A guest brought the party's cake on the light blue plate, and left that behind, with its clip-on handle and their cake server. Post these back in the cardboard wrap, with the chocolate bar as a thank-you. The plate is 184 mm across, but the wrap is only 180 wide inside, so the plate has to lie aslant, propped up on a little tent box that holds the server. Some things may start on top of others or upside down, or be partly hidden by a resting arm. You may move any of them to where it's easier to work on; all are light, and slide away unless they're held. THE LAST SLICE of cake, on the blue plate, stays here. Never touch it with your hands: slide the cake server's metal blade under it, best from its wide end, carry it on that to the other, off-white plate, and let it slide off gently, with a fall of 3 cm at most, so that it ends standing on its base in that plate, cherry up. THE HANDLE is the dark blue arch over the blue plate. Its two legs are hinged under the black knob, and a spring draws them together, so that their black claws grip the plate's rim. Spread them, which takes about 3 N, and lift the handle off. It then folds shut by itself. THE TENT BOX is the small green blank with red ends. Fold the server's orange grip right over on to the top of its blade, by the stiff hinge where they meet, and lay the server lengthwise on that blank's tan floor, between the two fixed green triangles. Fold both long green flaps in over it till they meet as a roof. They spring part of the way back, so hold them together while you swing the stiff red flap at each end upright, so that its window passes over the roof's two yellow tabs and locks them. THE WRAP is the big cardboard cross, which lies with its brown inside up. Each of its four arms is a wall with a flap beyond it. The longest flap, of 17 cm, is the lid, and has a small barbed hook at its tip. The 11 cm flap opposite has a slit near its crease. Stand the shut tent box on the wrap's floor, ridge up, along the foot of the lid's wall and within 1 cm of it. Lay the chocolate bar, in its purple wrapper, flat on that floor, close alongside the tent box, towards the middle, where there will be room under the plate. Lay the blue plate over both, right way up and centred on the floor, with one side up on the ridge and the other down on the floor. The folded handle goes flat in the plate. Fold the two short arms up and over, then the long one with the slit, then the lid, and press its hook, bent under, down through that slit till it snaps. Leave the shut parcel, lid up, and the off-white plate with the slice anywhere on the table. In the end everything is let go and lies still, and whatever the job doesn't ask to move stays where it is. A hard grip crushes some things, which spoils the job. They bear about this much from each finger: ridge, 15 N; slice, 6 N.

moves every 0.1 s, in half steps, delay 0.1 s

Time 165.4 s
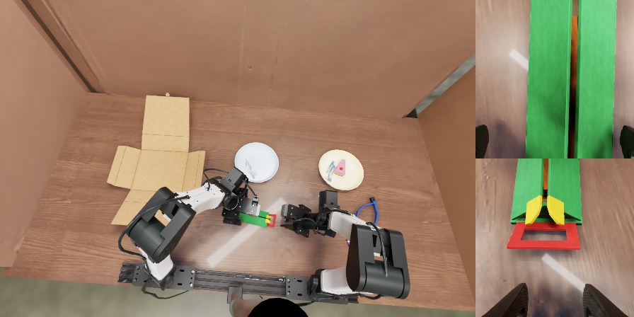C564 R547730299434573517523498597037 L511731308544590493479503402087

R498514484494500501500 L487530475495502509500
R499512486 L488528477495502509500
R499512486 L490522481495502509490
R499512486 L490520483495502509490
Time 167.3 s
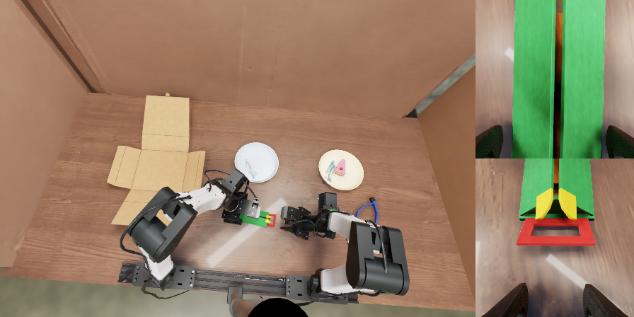C564 R546732297433573516523500597037 L510732306542590491477501403068

L496510496
L496510496
L496510496
L496510496
L496510496
L494510497
L493510495
L493510495
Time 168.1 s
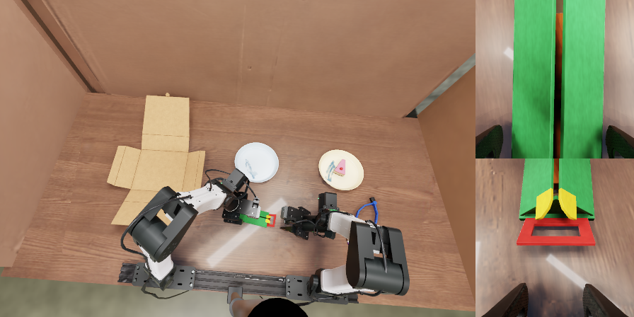C564 R546732297433573516523500597037 L511732306542590490477500403068

R500500500 L496508496500500502495
R496498500 L496508498500500502495
R492494501 L498508500500500502495
R490492503 L498506504500500502495
R488490505 L498506504500500504495
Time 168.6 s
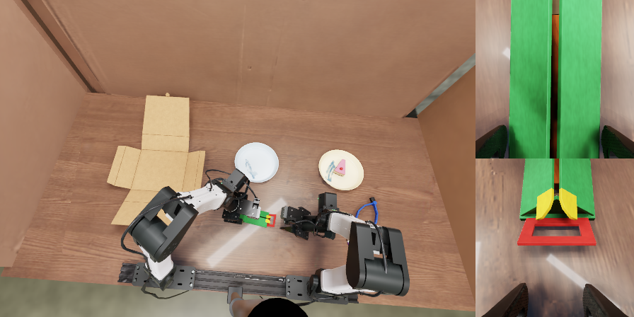C564 R546732297433573516524501597037 L511732306542590490477499403061

R489488507 L499506506502498502495
R489486509 L497506506502498502495
R489486509 L496506504502498502495
R491486511 L496506504502500502495
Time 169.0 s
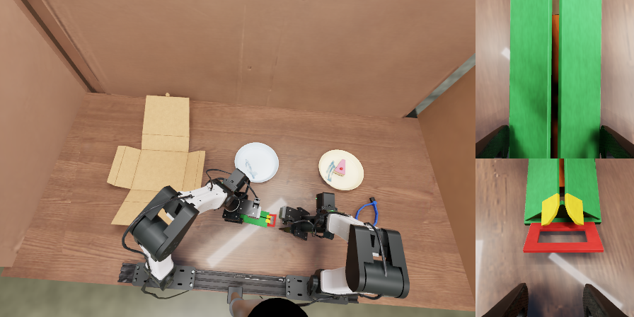C564 R545732296434574515524502597037 L511732306542590489477499403059

R493486511 L496506504502500502508
R493488513504500504500 L496506504
R493486513506500503500 L496504504
R493486513506500503500 L496506504
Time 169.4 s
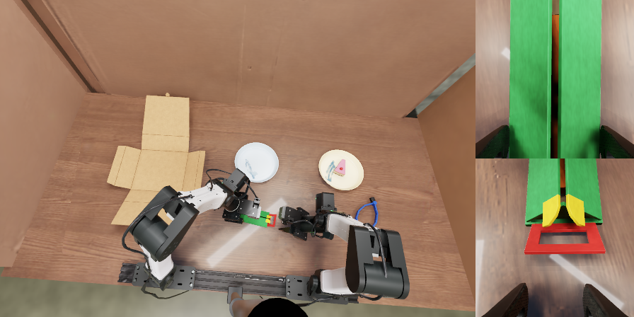C564 R545732296435574514524503597037 L511732306542590489477499403059

R493488513506500503500 L496506504
R493488513506500503500 L496504504
R493486513504498504500 L496504504
R493486513 L496504504
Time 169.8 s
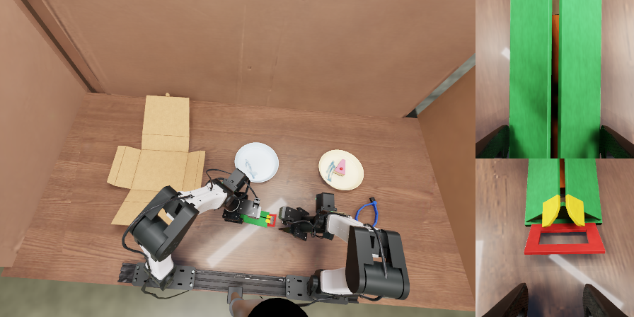C564 R545732296435574515525502597037 L511732306542590489477499403059

R493486513504498504500 L496506504
R493486515506498503500 L496506504
R493486515506498503500 L496506504
R493486513506498503500 L496506504
R493486513 L496506504
R493486513 L496506504
R493486513 L496504504
R493486513 L496504504
R493486513 L496506504
R493486513 L496506504
R495488513 L496506504
R495490513 L496506504
R497490510 L496506504
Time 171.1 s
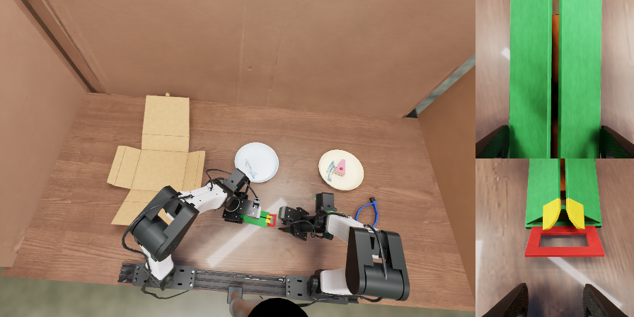C564 R545731296434574515524502597037 L511732306542590489477499403059

R497490510 L496506504
R497490510 L496506504
R493492515 L496506504
R490492519 L496506504
R490492521 L496504504
R488492519 L496506504
R486494516 L496504504
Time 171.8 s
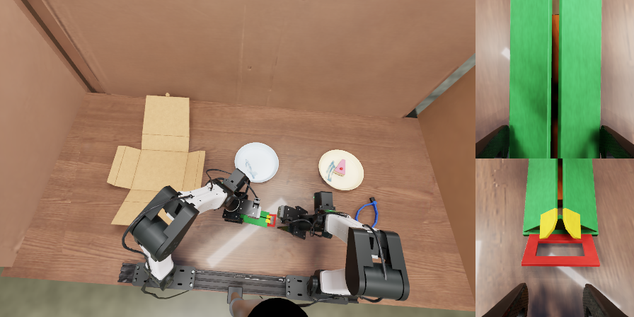C564 R543730297434574515523501597037 L511732306542590489477499403059

R485494514 L496506504
R485492514 L496506504
R485490514 L496504504
R488488515 L496506504
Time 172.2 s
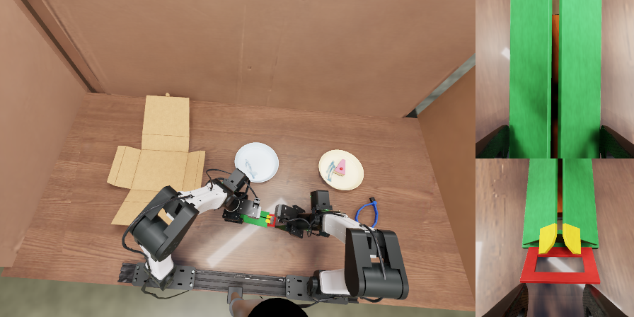C564 R541730298434574515523501597037 L511732306542590489477499403059

R486484516 L496504504
R482478518 L496506504
R480474518503500506500 L496504504
R478470518503500508500 L496506504
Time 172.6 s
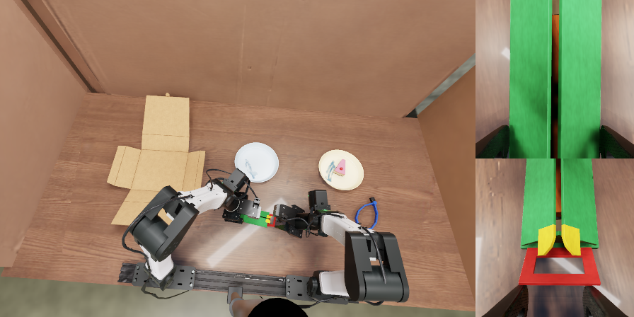C564 R541730298437576515524501597037 L511732306541590489477499403059

R476468521505500510500 L496506504
R476468521505500510500 L496504504
R476470521503500510500 L496506504
R476468521503500508500 L496504504
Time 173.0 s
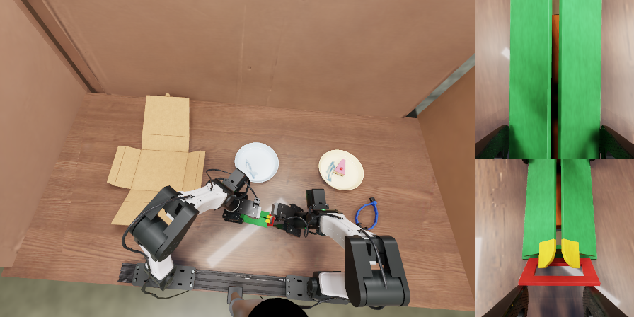C564 R539728298436576514524501597037 L511732306541590489477499403059

R478470520505500508500 L496506504
R476470521505500508500 L496506504
R476472521505500508500 L496506504
R476472521505500510500 L496506504
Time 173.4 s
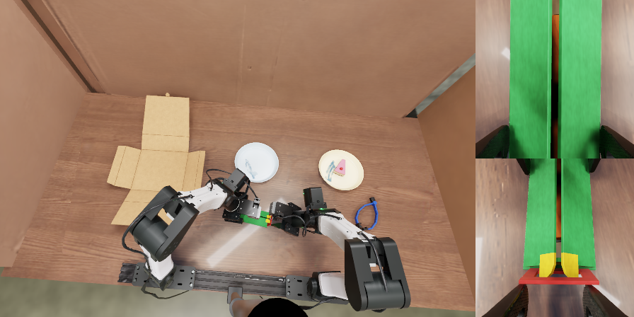C564 R537727299437576514523501597037 L511732306542590489477499403059

R474474521505500510500 L496506504
R470476523505500510500 L496506504
R470478523505500510500 L496506504
R470480523505500510500 L496506504
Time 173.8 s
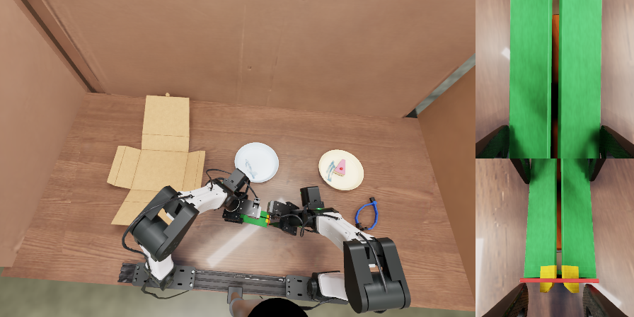C564 R535727299437576514524502597037 L511732306541590489477499403059

R466478524507498509500 L496506504
R500500500500500500500 L498506502
R500500500 L500506500
L500504500
